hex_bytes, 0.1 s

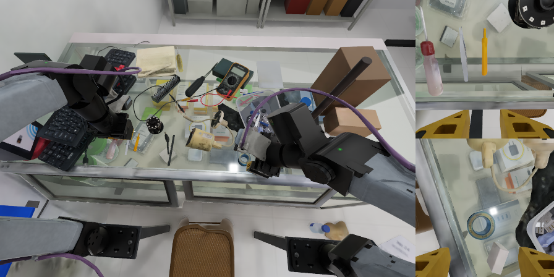R 120 477 170, -36 88 32, 35 -20 92, 52. L -263 476 231, -1 100 3, 100 1 -5, 20. Camera 585, -2 91 42, 100 2 0

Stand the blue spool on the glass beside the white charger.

done
